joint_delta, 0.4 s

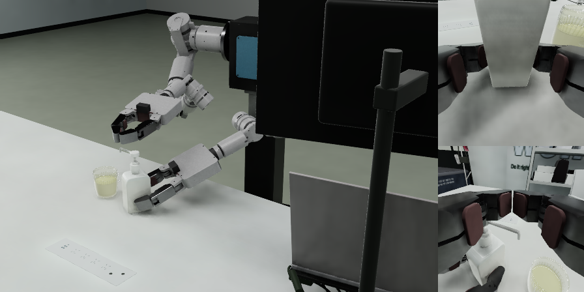R joints 149 -106 -120 -61 152 -51 -140, 903 -100 229, 99 5 -15, 5 -100 0, 14. L joints -131 -103 128 -60 -16 32 -1, 902 -52 35, 71 -59 -38, -64 -77 0, 60. Torso joints 121. Base. Camera 2238 960 867, -82 -44 -37, -47 88 0

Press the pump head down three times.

R501499499502504502499499 L479483514546480476511499 B500500499
